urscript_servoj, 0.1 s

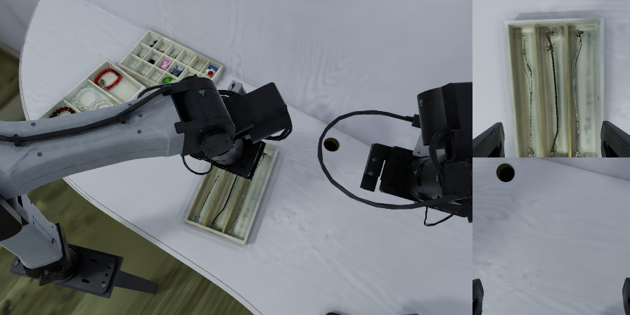R joints 18 70 74 -75 8 21, 240 -255 216, 35 -4 -94, -8 -100 1, 98. L joints -54 102 89 -65 -13 -43, 251 26 148, 30 -3 -95, -16 -99 -2, 66. Camera -5 -43 736, 39 9 -92, 23 -97 0
servoj([0.3161, 1.2178, 1.2829, -1.3123, 0.1415, 0.3689]) # right
rq_move(1) # right
servoj([-0.9454, 1.7825, 1.5539, -1.1324, -0.2224, -0.7521]) # left
rq_move(83) # left

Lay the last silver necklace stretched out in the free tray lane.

rq_move(0) # right
servoj([-1.0535, 1.5123, 1.3751, -1.1587, -0.3580, -0.8692]) # left
rq_move(0) # left
